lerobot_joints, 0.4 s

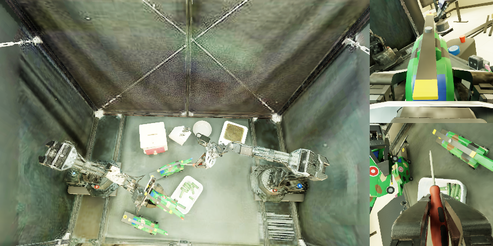R joints -22 -11 35 61 37 -25, 46 -53 215, -26 75 -61, 68 -30 -67, 13. L joints -13 -14 64 17 -37 10, -124 101 188, -39 -89 -25, -82 45 -36, 52. Camera -216 -3 1244, 43 1 -90, 3 -100 0
{"right_j1.pos": -22.2, "right_j2.pos": -10.9, "right_j3.pos": 34.9, "right_j4.pos": 60.7, "right_j5.pos": 36.9, "right_j6.pos": -25.4, "right_grip.pos": 21, "left_j1.pos": -12.9, "left_j2.pos": -14.3, "left_j3.pos": 64.3, "left_j4.pos": 16.7, "left_j5.pos": -37.0, "left_j6.pos": 10.5, "left_grip.pos": 84}

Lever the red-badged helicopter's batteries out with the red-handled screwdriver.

{"right_j1.pos": -20.1, "right_j2.pos": -4.1, "right_j3.pos": 25.1, "right_j4.pos": 49.4, "right_j5.pos": 29.9, "right_j6.pos": -18.2, "right_grip.pos": 0, "left_j1.pos": -8.2, "left_j2.pos": -11.5, "left_j3.pos": 69.4, "left_j4.pos": 31.1, "left_j5.pos": -41.5, "left_j6.pos": -3.6, "left_grip.pos": 17}
